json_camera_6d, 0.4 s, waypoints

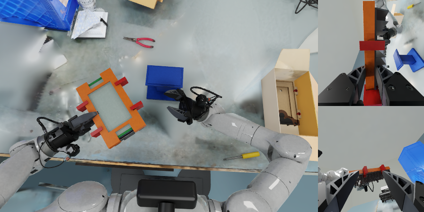R 29 -14 759, -76 -24 -61, -18 -82 54, 60. L -207 30 708, 84 -53 7, 10 28 95, 24. Camera 1038, 0 -31 -95
{"right": {"position": [0.029, -0.014, 0.759], "rotation": [0.631, -0.519, -0.577, -0.178, -0.821, 0.543], "gripper": 0.060}, "left": {"position": [-0.207, 0.030, 0.708], "rotation": [0.529, 0.798, -0.289, 0.097, 0.281, 0.955], "gripper": 0.024}}

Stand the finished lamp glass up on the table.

{"right": {"position": [0.029, -0.014, 0.759], "rotation": [0.631, -0.519, -0.577, -0.178, -0.821, 0.543], "gripper": 0.060}, "left": {"position": [-0.356, 0.093, 0.725], "rotation": [0.805, 0.591, -0.050, -0.149, 0.283, 0.948], "gripper": 0.000}}
